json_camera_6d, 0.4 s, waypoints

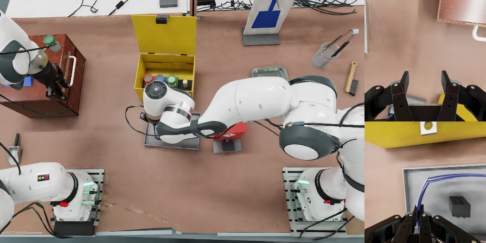R -128 8 1021, -12 30 95, 98 20 7, 8. L -460 -114 857, 5 40 92, -14 -90 40, 55. Camera 1038, -5 -32 -95
{"right": {"position": [-0.128, 0.008, 1.021], "rotation": [0.168, -0.933, 0.319, 0.978, 0.198, 0.066], "gripper": 0.008}, "left": {"position": [-0.460, -0.114, 0.857], "rotation": [-0.988, 0.152, -0.013, -0.144, -0.905, 0.400], "gripper": 0.055}}

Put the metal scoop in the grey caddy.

{"right": {"position": [-0.133, 0.014, 1.045], "rotation": [0.163, -0.940, 0.299, 0.978, 0.193, 0.075], "gripper": 0.000}, "left": {"position": [-0.537, -0.108, 0.849], "rotation": [-0.913, 0.370, -0.170, -0.408, -0.838, 0.363], "gripper": 0.055}}
